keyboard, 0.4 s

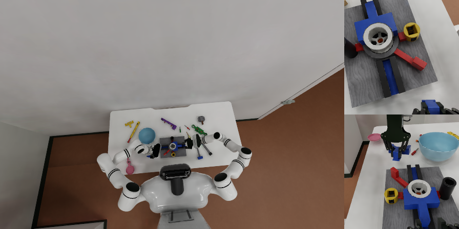R 92 1291 225, -70 71 -6, -8 0 100, 30. L -154 1321 153, 23 97 -2, -20 3 -98, 18. Camera 1396, -1 93 36, 100 1 0

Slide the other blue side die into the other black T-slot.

L> d1 r8 s13 i4 e16 j1 x18
